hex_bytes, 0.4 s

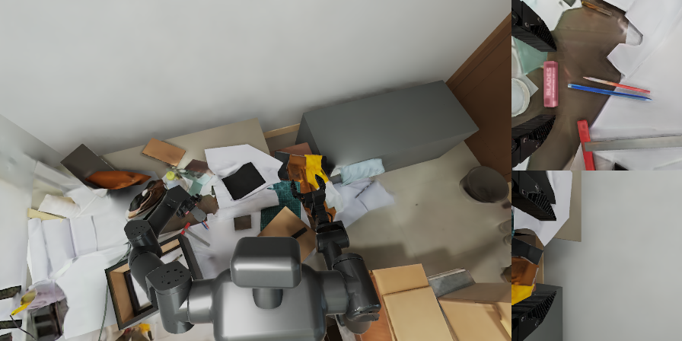R 220 1148 478, -21 24 95, 97 -3 22, 105. L -370 1378 385, -11 99 9, -66 0 -75, 99. Camera 1394, -1 91 41, 100 1 0

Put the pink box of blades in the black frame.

80080080080080080000080E80684C800800800125
